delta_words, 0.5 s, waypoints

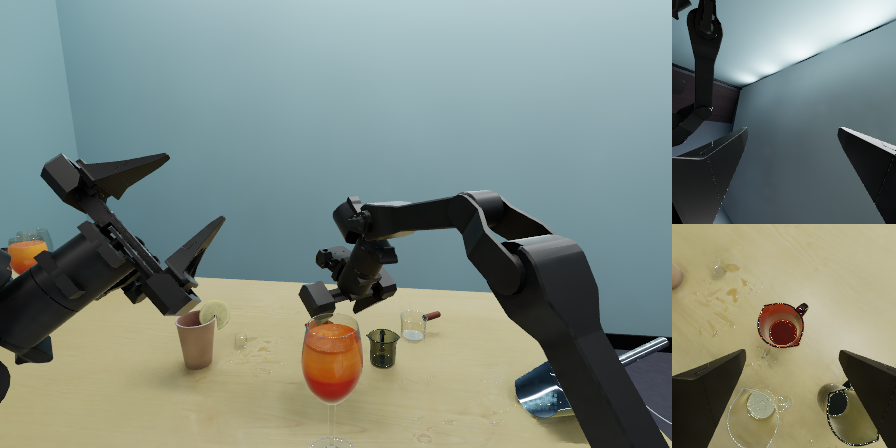R 5 315 650, -31 85 42, 81 1 58, 85. L -156 46 377, 71 -57 42, -68 -71 20, 86. Camera 413, 0 20 98, 100 0 0

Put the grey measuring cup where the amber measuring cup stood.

R right 51 up 34 near 14 tipaway 1 ccw 4 open 1 L right 0 tipaway 0 open 1
